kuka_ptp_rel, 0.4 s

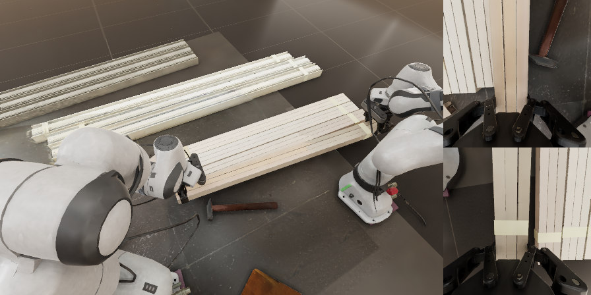R joints 16 -37 -81 -165 -63 137 -94, 204 -689 72, -1 2 -100, 100 -7 -1, 64. L joints -39 -6 1 -166 0 159 55, 268 239 66, -2 0 -100, -100 7 2, 64. Camera -158 260 979, 51 -23 -83, -42 -91 0

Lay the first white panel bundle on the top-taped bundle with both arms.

R: PTP_REL {A1 16.38, A2 2.48, A3 -7.95, A4 8.34, A5 2.58, A6 0.87, A7 2.57}
R: GRIP(24.3)
L: PTP_REL {A1 1.06, A2 6.96, A3 0.73, A4 8.58, A5 0.03, A6 -1.35, A7 1.45}
L: GRIP(23.5)
